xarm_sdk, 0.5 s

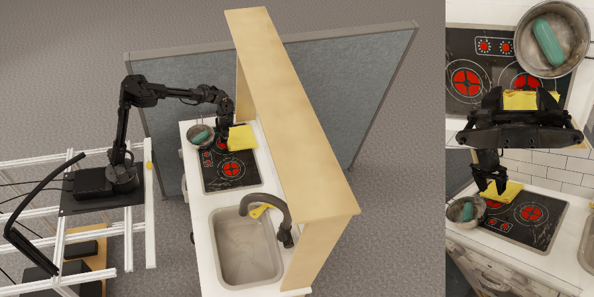R 321 118 59, -1 -6 -100, -9 99 -6, 48. Camera 229 -636 942, 8 62 -78, 99 -13 -1
arm.set_servo_cartesian([320.7, 117.7, 58.6, -176.6, -1.1, -174.7])
arm.set_gripper_position(726)

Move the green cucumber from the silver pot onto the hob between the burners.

arm.set_servo_cartesian([250.9, 148.4, 69.3, -179.7, -1.4, -143.2])
arm.set_gripper_position(573)
